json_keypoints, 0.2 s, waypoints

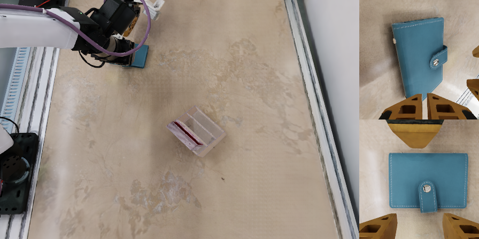R 236 8 63, 7 49 -87, 98 -19 -2, 40. L 247 93 54, -14 -63 -76, -17 -74 65, 0. Camera 382 -537 753, 2 44 -90, 100 -3 1
{"right": {"points": [226.5, -51.2, 167.2, 206.0, 13.6, 63.8, 265.0, 2.3, 62.5]}, "left": {"points": [263.5, 168.9, 145.6, 245.1, 85.7, 60.6, 248.5, 100.5, 47.6]}}

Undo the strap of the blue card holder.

{"right": {"points": [229.6, -49.9, 158.2, 212.2, 12.7, 53.0, 270.2, 0.0, 52.7]}, "left": {"points": [262.4, 172.9, 147.7, 243.3, 88.0, 64.4, 246.3, 102.7, 51.2]}}
